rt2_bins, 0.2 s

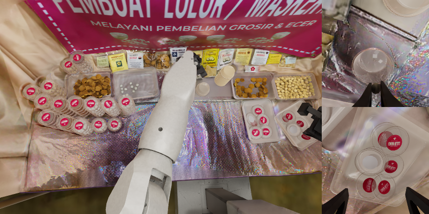R 378 -238 97, 6 -12 -99, 79 -60 12, 74. L 565 279 59, 1 0 -100, -92 -40 -1, 11. Base. Camera 272 394 775, 28 -4 -96, -3 -100 3

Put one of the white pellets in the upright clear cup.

0 128 128 128 128 128 128 44 128 119 117 130 127 130 227 128 128 128
